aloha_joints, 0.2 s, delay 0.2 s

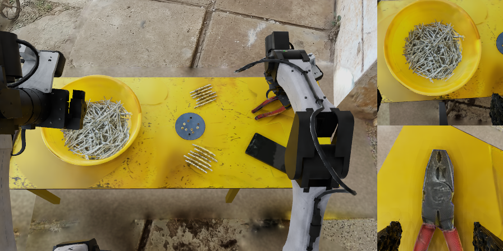R joints 6 134 109 -52 27 61, 504 -259 36, 23 -43 -87, -87 -50 2, 63. L joints 12 77 100 -85 7 11, 272 269 306, 48 -2 -88, -2 -100 1, 94. Camera 1 1 854, 42 3 -91, 8 -100 0
[0.201, 1.338, 1.737, -1.484, 0.118, 0.188, 1.00, 0.097, 2.333, 1.904, -0.914, 0.469, 1.073, 0.67]

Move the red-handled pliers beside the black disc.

[0.201, 1.338, 1.737, -1.484, 0.118, 0.188, 1.00, 0.071, 2.353, 1.869, -0.831, 0.457, 1.031, 0.66]
